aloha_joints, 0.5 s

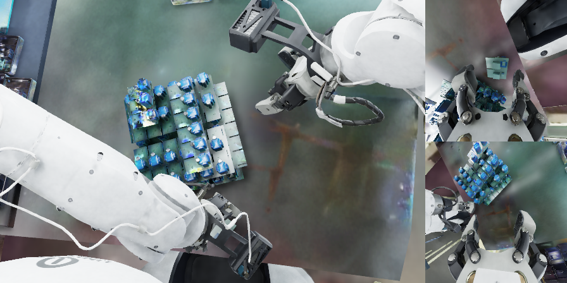R joints -131 33 124 -109 16 -27 37, 393 -176 243, 9 58 -81, 87 -44 -22, 83. L joints -18 -104 44 -106 15 0 -35, 195 -64 49, 2 -16 -99, -82 57 -11, 75. Camera 146 -200 843, 25 18 -95, 5 -98 -17
[-0.315, -1.807, 0.768, -1.851, 0.260, 0.007, -0.613, 0.62, -2.292, 0.575, 2.171, -1.894, 0.281, -0.464, 0.637, 0.69]

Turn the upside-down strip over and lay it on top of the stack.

[-0.201, -1.787, 0.772, -1.796, 0.352, -0.002, -0.670, 0.29, -2.348, 0.619, 2.206, -1.690, 0.731, -0.647, 0.785, 0.69]
